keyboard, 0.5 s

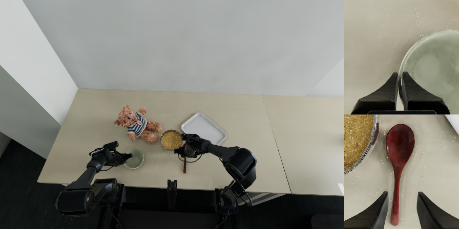R 96 989 380, -4 100 8, 100 4 -1, 36. L -270 989 346, 19 95 23, 95 -24 21, 5. Camera 1050, 0 83 56, 100 -1 0

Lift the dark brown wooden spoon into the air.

R> a5 f4 w1 k1 e1 l1 x1 L> a1 f8 x5
